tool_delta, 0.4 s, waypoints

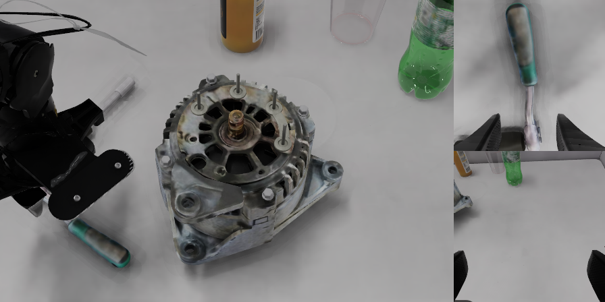R 299 468 98, -4 49 87, 100 6 1, 98. L -179 644 364, -5 100 6, -69 1 -72, 44. Camera 703, -1 84 54, 100 1 0

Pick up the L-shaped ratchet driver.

L501500536500500496499
